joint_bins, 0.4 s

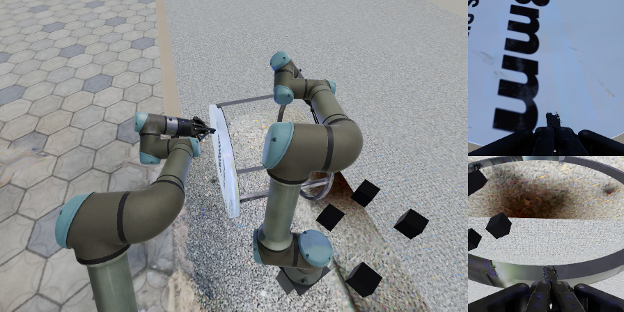R joints 51 -75 88 -121 -126 64, 494 -676 620, -17 -61 -78, 95 -30 3, 1. L joints 60 -55 81 -148 -148 68, 611 -207 585, -17 -87 -46, 93 -29 21, 1. Camera -69 118 1321, 53 -34 -77, -54 -84 0

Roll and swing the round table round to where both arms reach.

128 128 128 128 128 128 0 128 127 129 131 127 130 1
